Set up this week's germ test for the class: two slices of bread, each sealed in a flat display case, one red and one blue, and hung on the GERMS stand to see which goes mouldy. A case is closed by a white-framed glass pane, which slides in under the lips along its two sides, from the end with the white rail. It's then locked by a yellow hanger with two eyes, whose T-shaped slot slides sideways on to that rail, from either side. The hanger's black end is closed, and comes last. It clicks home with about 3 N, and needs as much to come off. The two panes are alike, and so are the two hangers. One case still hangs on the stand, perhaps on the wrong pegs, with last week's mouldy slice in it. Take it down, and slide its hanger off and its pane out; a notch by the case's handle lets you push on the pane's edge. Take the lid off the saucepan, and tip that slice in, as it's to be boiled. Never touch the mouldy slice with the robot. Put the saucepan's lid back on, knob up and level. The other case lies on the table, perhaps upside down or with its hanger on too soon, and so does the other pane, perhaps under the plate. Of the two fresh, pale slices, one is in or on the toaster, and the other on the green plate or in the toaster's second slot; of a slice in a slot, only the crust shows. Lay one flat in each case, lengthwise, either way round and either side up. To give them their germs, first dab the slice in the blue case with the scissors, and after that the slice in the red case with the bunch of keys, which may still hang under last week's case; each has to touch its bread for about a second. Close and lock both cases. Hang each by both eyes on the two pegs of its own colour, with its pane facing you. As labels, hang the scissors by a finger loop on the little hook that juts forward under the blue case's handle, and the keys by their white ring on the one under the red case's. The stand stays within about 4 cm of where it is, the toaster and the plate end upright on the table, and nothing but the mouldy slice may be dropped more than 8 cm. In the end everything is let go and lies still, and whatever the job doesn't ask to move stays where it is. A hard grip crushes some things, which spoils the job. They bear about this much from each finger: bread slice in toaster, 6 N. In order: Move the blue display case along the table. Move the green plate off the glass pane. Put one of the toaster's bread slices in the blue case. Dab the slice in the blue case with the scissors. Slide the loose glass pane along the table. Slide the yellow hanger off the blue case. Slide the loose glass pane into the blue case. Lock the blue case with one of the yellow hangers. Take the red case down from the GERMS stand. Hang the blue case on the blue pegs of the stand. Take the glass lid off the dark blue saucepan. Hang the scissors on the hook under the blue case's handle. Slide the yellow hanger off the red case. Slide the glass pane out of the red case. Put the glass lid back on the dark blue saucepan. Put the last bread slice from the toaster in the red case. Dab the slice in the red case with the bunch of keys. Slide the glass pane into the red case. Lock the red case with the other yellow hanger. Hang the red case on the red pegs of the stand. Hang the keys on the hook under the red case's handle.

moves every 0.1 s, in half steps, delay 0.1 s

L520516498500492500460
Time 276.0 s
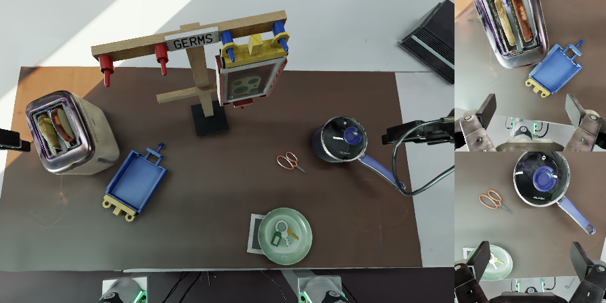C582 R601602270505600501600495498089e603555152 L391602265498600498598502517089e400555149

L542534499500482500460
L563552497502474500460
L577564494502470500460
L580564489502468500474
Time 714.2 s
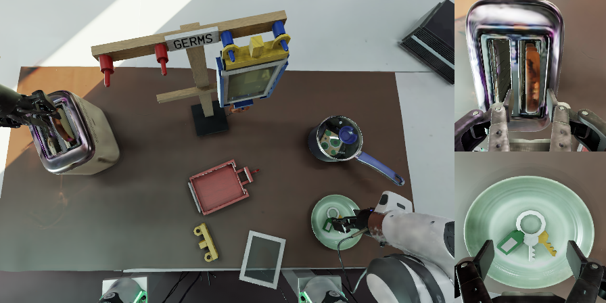C582 R608674218499600495595502530082e616555113 L380635293499600499589501546046e399564174

L501528492
L503524494
L503524494
L503524494
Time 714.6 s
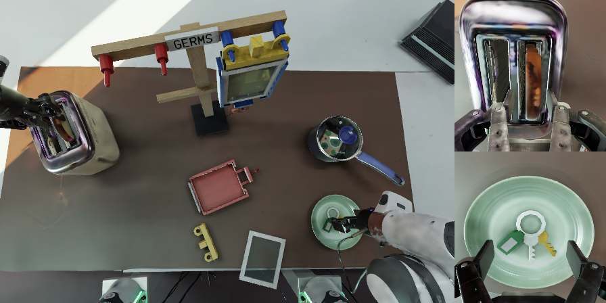C582 R608674218499600495595502530082e616555113 L380639293499600499589501546046e399564174

L503524494
L503524494
L503520494
L503514494
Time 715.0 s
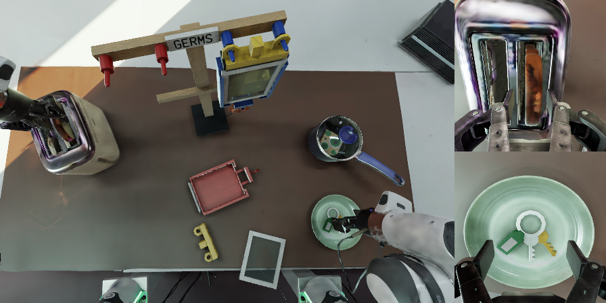C582 R608675218499600495595502530082e616555113 L380642292499600499589501546046e399564174

L503508494
L502504496
L502504496
L502504496
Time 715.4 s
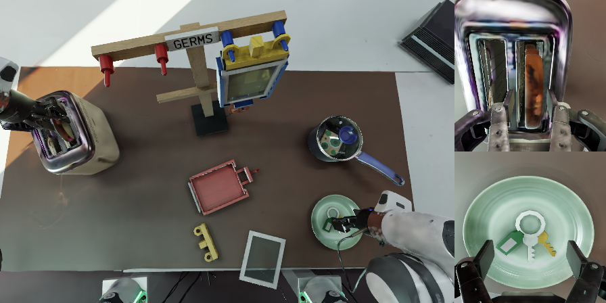C582 R608675218499600495595502530082e616555114 L380643292499600499589501546046e399564174

L503502494
L502500496
L502498496
L502496496
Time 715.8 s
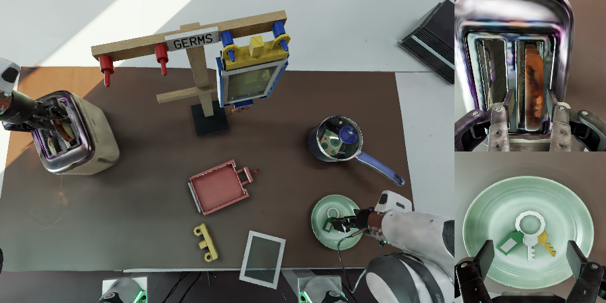C582 R608675218499600495595502530082e616555114 L380643292499600499589501546046e399564174

L502496496
L500496496
L500496496
L500496496
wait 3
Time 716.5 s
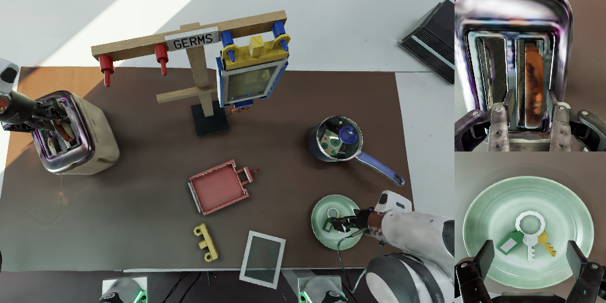C582 R608675218499600495595502530082e616555114 L380643292499600499589501546046e399564174

hold
hold
L500502502500500498474
L500500502500500498474
L500500502500500498475
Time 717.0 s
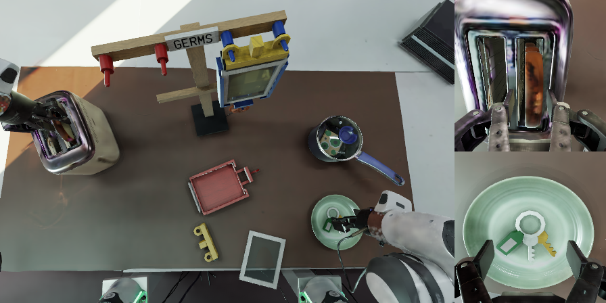C582 R608675218499600495595502530082e616555114 L380643292500600499589501546037e399564173

L498500502500500500492
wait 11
L500492502
L500482502
L500466502
L500452500
